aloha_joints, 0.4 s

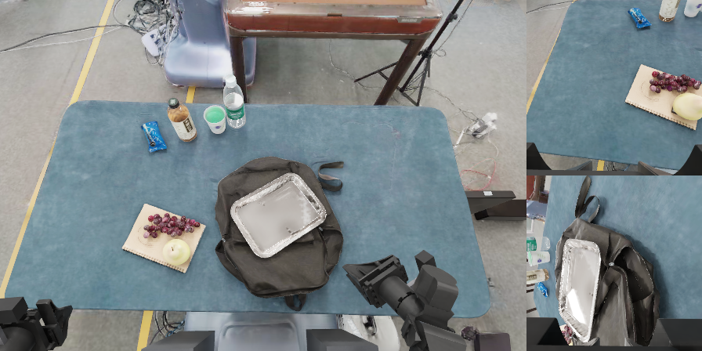R joints -19 57 45 -43 -29 47, 248 -219 160, 64 29 -71, -58 -43 -69, 27. L joints 61 63 72 -67 36 49, 174 417 237, 72 9 -69, 6 -100 -7, 50. Camera 206 -7 878, 38 -1 -92, -2 -100 0
[1.073, 1.105, 1.259, -1.171, 0.620, 0.851, 0.68, -0.325, 0.989, 0.789, -0.748, -0.498, 0.828, 0.37]

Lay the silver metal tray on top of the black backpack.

[1.073, 1.105, 1.259, -1.171, 0.620, 0.851, 0.68, -0.333, 0.967, 0.826, -0.750, -0.534, 0.842, 0.36]
